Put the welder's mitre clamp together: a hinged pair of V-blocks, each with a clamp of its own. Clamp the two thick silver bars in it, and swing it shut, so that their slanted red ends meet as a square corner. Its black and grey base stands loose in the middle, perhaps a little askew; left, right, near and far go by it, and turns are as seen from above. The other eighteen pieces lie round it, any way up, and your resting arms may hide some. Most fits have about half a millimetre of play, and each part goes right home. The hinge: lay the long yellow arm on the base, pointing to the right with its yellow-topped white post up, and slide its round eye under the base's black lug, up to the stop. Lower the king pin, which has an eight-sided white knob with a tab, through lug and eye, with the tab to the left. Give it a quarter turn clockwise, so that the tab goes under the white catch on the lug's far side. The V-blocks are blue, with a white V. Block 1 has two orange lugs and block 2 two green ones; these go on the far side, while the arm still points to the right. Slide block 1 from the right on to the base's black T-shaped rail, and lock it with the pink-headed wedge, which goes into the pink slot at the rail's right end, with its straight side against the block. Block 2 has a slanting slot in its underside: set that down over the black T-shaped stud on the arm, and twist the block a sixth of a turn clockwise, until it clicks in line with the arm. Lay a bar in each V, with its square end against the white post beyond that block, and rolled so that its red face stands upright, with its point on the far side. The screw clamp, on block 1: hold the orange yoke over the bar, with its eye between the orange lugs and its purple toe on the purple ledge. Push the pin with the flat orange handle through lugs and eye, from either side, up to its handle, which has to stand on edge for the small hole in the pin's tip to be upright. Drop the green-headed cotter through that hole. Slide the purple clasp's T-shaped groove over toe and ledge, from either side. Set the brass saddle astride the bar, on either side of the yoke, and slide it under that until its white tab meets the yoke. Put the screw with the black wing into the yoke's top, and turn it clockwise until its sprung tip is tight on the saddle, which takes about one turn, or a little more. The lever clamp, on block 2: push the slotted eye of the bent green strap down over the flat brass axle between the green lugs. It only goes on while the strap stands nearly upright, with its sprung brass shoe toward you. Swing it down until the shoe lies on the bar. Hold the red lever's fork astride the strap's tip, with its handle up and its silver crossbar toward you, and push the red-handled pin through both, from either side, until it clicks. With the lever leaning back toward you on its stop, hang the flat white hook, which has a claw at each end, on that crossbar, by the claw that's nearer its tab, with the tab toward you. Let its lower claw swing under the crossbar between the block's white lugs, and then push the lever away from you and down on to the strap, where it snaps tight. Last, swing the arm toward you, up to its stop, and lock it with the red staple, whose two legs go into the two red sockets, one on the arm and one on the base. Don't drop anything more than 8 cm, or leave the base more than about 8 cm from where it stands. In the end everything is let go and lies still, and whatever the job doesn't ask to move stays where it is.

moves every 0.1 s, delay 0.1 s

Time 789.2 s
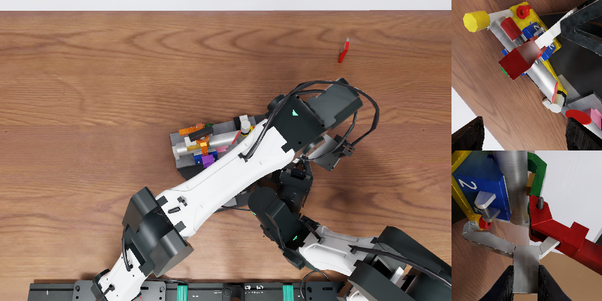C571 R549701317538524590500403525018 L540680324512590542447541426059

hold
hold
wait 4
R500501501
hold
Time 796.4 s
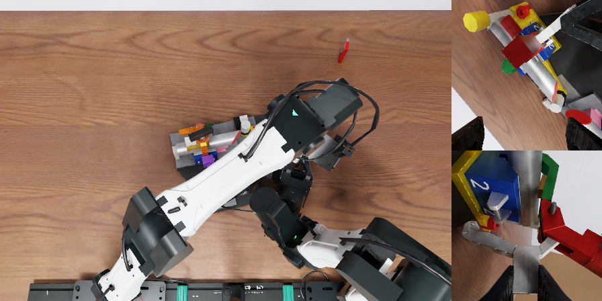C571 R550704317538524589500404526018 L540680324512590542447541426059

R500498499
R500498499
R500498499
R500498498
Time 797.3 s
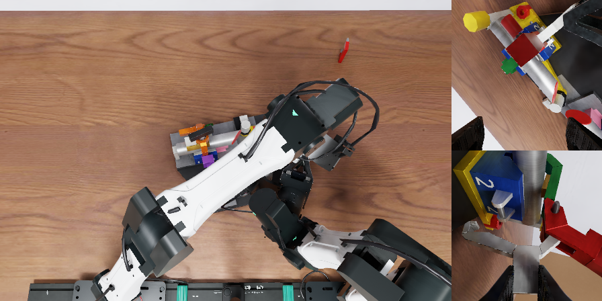C571 R550704317538525589500404527018 L540680324512590542447541426059

R500496500
R500496500
R500496500
R500497500
R500497500
R500497500
R500497500
R500497500
R500497500
R500497500
R500497500
R500497500
R500497500
R500498499
R500498500
R500498500
R500498500
hold
R500498499
R500498500
hold
R500498501
R500498502
R500498502501501500514
R500498502501501500506
R500498502
R500499502
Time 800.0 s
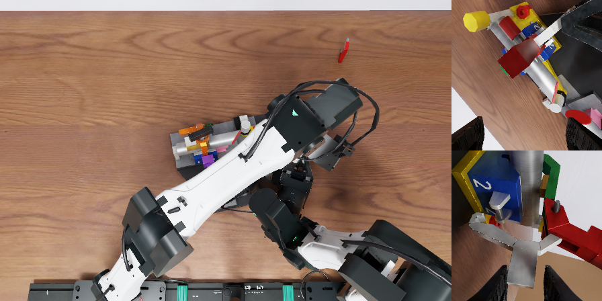C571 R550704317537525589500404527024 L540680324512590542447541426059

R500498502
hold
hold
R500499501501501499508
R500499501501501499508
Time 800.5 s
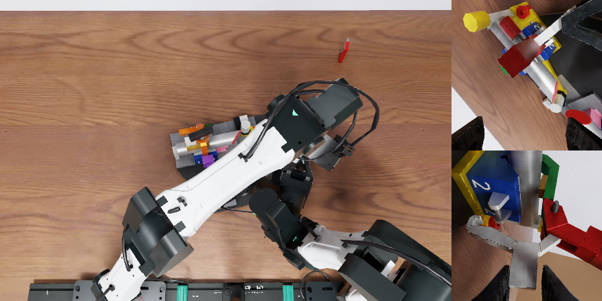C571 R550704317537524590501403526027 L540680324512590542447541426059

hold
hold
hold
R500502501
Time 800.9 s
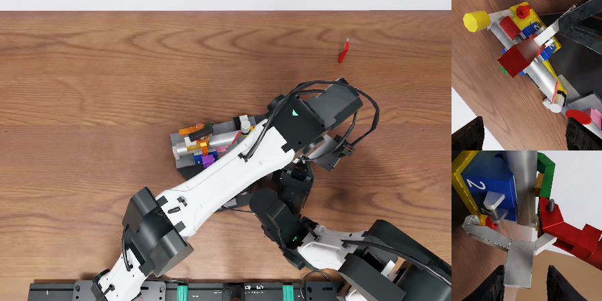C571 R550703317538523589501403525031 L540680324512590542447541426059

R500501501499500499509
R500501501499500500509
R499500501499500500505
hold
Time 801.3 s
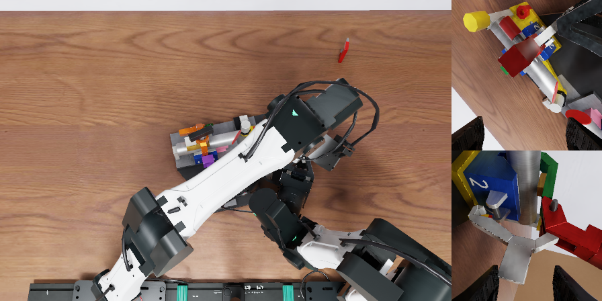C571 R550704317538524589499403526040 L540680324512590542447541426059

R499499502
R498498502
R498498502501500502509
R498498502501500502509
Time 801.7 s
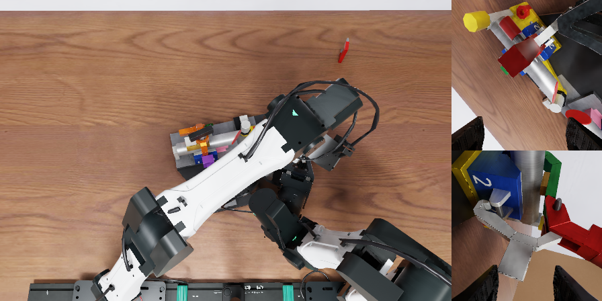C571 R550704317539524589499404526045 L540680324512590542447541426059

R498498502501500501505
R498498502
R499499502
R499499502
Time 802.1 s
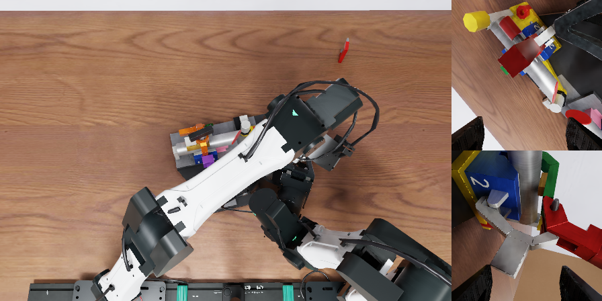C571 R550704317538523589500403526050 L540680324512590542447541426059

R499500501500500500508
R499500501500500500508
hold
hold
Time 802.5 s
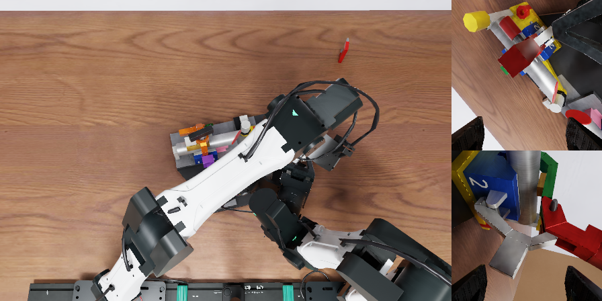C571 R550703317538523589500403525057 L540680324512590542447541426059

hold
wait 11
L493500502498501498500
L487500504497501496500
L477499505495503493500
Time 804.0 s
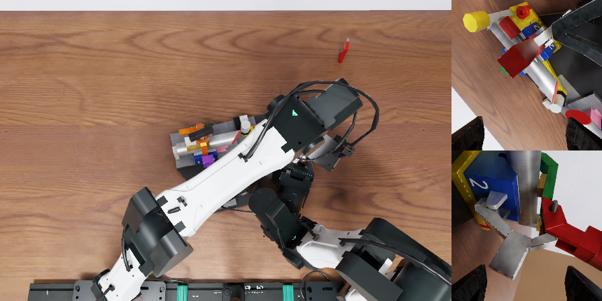C571 R550704317538523589500403525057 L540680324513590541446541426059

L467496507494504490500
R498499495 L459495505494505487500
R495498489 L458497499493508485500
R494496487 L466499495494509487500
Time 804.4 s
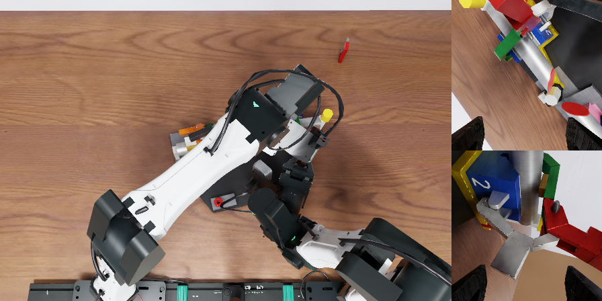C571 R550705316539525589495404529057 L527679328524590537451544425059

R492489487503501509500 L468502490495510486500
R490484488505502513500 L468505486496511484500
R488483489507502516500 L466505484497511484500
R487483494508503521500 L467504481499511483500
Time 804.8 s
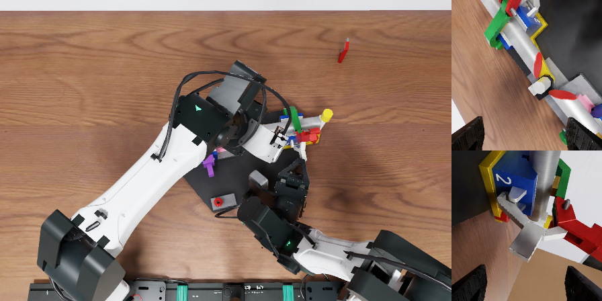C571 R547704311537527589496405531057 L514680326540586533454550426059

R489485496507504523500 L469505477501512482500
R490485498506504523500 L473507476501512484500
R490486498505504525500 L475508473503512484500
R490487498503504526500 L476509470505512484500
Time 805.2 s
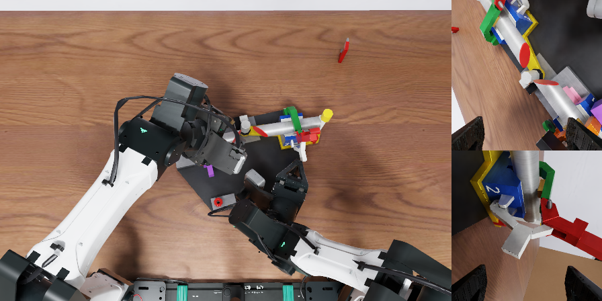C571 R544701310536530588510405528057 L503681321556576533459560432059

R490489498502503525500 L479509471505511486500
R491490499502504528500 L483508473506511487500
R493490498500504530500 L486509473506511487500
R496491498498506531500 L488511475505509489500
